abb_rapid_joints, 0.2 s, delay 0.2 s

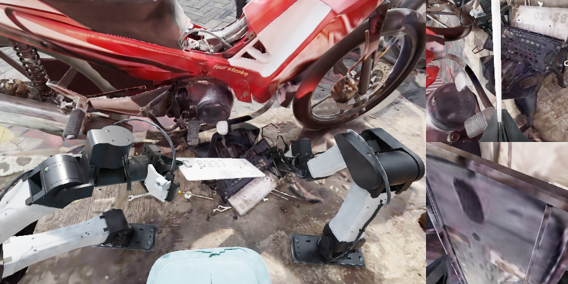R joints 13 109 30 30 -30 64, 327 -170 86, 44 61 -66, -44 -49 -75, 76. L joints -52 44 55 -47 5 73, 148 123 378, 44 -68 -59, -59 28 -76, 2. Camera -80 -6 834, 55 7 -83, 7 -100 -4
T_ROB_R: MoveAbsJ [12.6,109.2,29.8,29.9,-29.5,63.8], vmax, fine, tool0;
T_ROB_R: g_MoveTo 76.2;
T_ROB_L: MoveAbsJ [-51.6,44.1,54.9,-47.3,4.5,73.2], vmax, fine, tool0;
T_ROB_L: g_MoveTo 2.2;

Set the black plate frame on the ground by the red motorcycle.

T_ROB_R: MoveAbsJ [10.9,105.4,23.1,39.0,-33.7,64.0], vmax, fine, tool0;
T_ROB_R: g_MoveTo 0.0;
T_ROB_L: g_MoveTo 0.0;
